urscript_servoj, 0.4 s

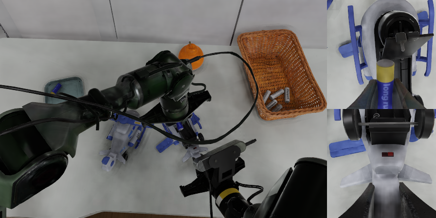R joints 58 118 -18 28 -62 4, 259 -73 61, 72 41 -56, 49 -87 0, 16. L joints -46 120 -97 2 63 -70, 328 -11 139, 9 -10 -99, 42 -90 13, 13. Camera 16 0 761, 48 4 -88, 7 -100 0
servoj([1.0083, 2.0680, -0.3095, 0.4892, -1.0859, 0.0691]) # right
rq_move(214) # right
servoj([-0.8008, 2.0967, -1.6963, 0.0419, 1.1079, -1.2274]) # left
rq_move(221) # left

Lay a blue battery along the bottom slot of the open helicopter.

servoj([1.0038, 2.0512, -0.3143, 0.4918, -1.0431, 0.0538]) # right
rq_move(254) # right
servoj([-0.8204, 2.1776, -1.7558, 0.0088, 1.1057, -1.3066]) # left
rq_move(236) # left
